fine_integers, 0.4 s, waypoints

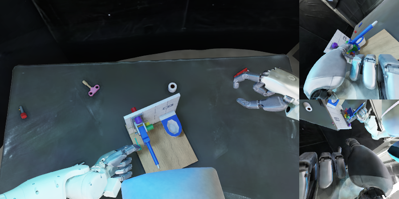R 424 -214 341, 4 77 -63, -97 -13 -21, 29, tips -43 -77 198, -39 -111 197, -20 -77 98, -1 -80 91, 17 -86 81. L 320 80 155, 34 -94 -3, 6 5 -100, 15, tips -42 86 192, -42 110 193, -20 75 101, 1 78 94, 18 84 83. Camera 176 51 1037, 33 -2 -94, -6 -100 0
42403,-21395,34089,-18360,14521,6496,2911,-4257,-7658,19846,-3854,-11128,19696,-2034,-7705,9802,-65,-8007,9126,1690,-8628,8093,32039,7979,15521,-2842,20444,-19642,1466,-4194,8644,19230,-4241,11003,19340,-2031,7533,10069,57,7762,9447,1835,8367,8263

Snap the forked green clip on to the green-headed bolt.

42424,-21420,34140,-18350,14517,6494,3128,-4245,-7691,19835,-3833,-11071,19675,-2025,-7692,9815,-59,-7999,9134,1689,-8631,8092,32037,6625,15944,-4829,20594,-20506,0,-4194,8641,19231,-4239,11000,19338,-2033,7536,10065,50,7772,9434,1835,8367,8263
